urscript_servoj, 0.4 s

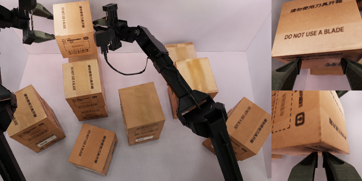R joints 28 48 -53 -135 -36 63, 592 144 336, 50 79 -36, 51 7 86, 6. L joints 15 40 -50 132 -93 -88, 567 289 346, 25 -70 -67, -97 -18 -17, 69. Camera 11 1 985, 44 0 -90, 0 -100 0
servoj([0.4896, 0.8450, -0.9195, -2.3598, -0.6286, 1.0990]) # right
rq_move(232) # right
servoj([0.2570, 0.6898, -0.8781, 2.3118, -1.6258, -1.5352]) # left
rq_move(0) # left

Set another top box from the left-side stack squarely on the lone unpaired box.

servoj([0.6183, 0.4985, -0.4737, -2.2675, -0.5090, 0.9907]) # right
rq_move(233) # right
servoj([0.2071, 0.3813, -0.5413, 2.3014, -1.6197, -1.4776]) # left
